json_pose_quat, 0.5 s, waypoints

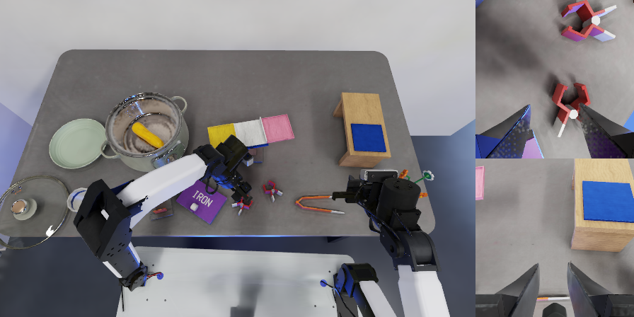R 247 -287 201, 77 3 -64, 4 -100 0, 24. L 250 14 70, -1 -33 -94, -74 -64 23, 42. Camera -2 10 855, 41 1 -91, 4 -100 0
{"right": {"position": [0.247, -0.287, 0.201], "rotation": [0.008, -0.905, -0.019, -0.424], "gripper": 0.024}, "left": {"position": [0.250, 0.014, 0.070], "rotation": [0.154, 0.902, -0.398, 0.063], "gripper": 0.042}}

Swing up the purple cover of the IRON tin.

{"right": {"position": [0.247, -0.287, 0.202], "rotation": [0.008, -0.905, -0.018, -0.425]}, "left": {"position": [0.200, 0.141, 0.134], "rotation": [-0.002, 0.964, -0.265, -0.019]}}
